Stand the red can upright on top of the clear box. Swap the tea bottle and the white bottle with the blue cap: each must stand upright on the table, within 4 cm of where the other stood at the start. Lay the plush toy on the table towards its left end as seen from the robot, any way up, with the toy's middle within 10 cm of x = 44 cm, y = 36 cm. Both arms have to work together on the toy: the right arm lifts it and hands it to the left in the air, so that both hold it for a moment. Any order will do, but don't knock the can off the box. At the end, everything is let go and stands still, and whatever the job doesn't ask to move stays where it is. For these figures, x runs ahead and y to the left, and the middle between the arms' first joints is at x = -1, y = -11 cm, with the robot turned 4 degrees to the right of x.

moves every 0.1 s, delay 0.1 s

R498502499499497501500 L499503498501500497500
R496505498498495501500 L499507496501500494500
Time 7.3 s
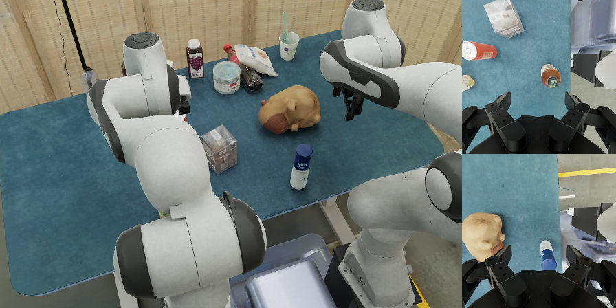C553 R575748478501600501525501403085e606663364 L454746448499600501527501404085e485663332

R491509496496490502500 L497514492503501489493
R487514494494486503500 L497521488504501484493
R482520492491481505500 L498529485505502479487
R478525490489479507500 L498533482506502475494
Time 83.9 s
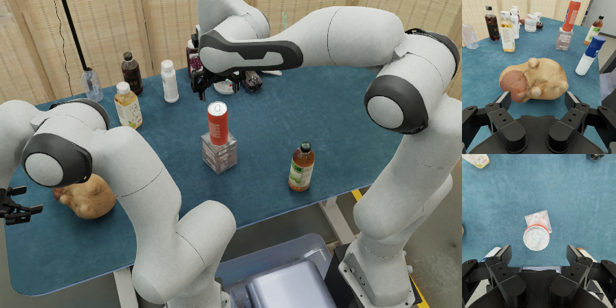C553 R491745487500600500594500533085e581657411 L368781429565551556570488429085e423681397

hold
hold
hold
hold
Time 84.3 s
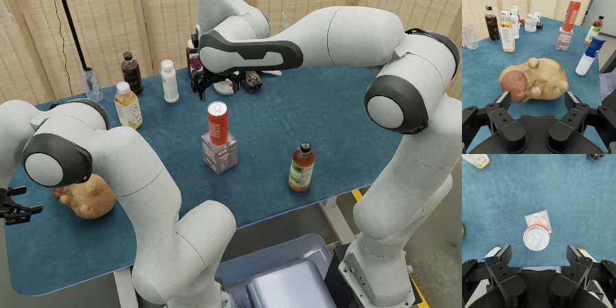C553 R491745487500600500594500533085e581657411 L368781429565551556570488429085e423681397

done
